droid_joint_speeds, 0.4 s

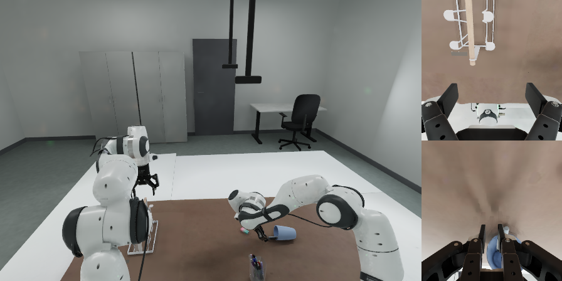R joints 14 26 21 -104 -36 102 -35, 506 -192 32, -4 -55 -83, 100 -3 -3, 21. L joints -4 -2 3 -93 -2 84 0, 513 436 337, -15 -3 -99, 5 -100 3, 88. Camera -411 180 976, 93 -7 -36, -7 -100 0

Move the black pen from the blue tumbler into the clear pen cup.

[0.00, 0.00, 0.00, -0.01, 0.00, 0.01, 0.01, 0.76, 0.00, 0.00, 0.00, 0.00, 0.00, 0.00, 0.00, 0.00]
